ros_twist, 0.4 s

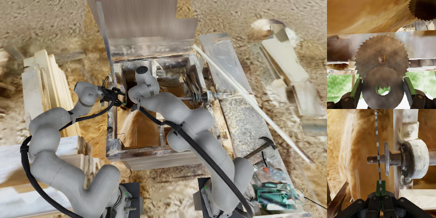R 624 94 98, 4 0 -100, 4 -100 0, 4. L 645 257 92, 4 -79 -61, 100 6 0, 77. Camera -89 15 1230, 49 -3 -87, -7 -100 -1

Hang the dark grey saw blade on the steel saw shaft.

right_twist: {linear: {x: 0.002, y: -0.024, z: 0.000}, angular: {x: 0.00, y: 0.00, z: 0.00}}
right_gripper: {position: 0.000}
left_twist: {linear: {x: 0.000, y: 0.000, z: 0.000}, angular: {x: 0.00, y: 0.00, z: 0.00}}
left_gripper: {position: 0.038}
